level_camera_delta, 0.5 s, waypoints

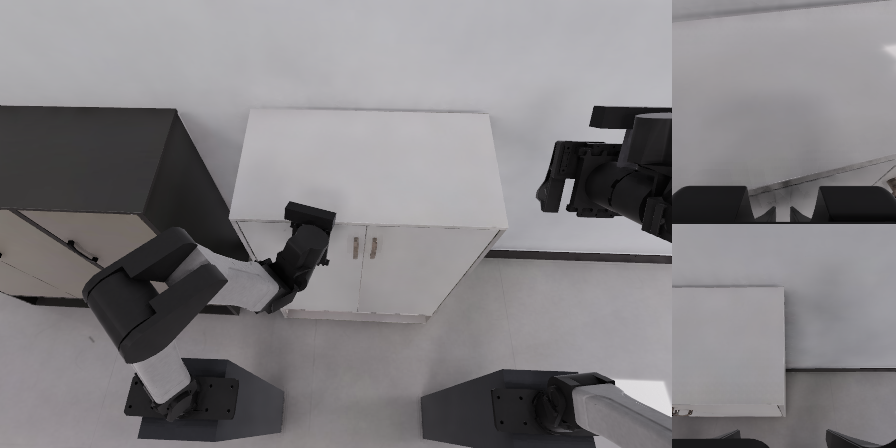R 354 525 318, 3 68 74, 100 0 -4, 73. L -48 781 371, 23 47 85, 96 2 -27, 12. Camera 736, -1 89 46, 100 1 0

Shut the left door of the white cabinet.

R500500500500500500501 L472418448476497506562
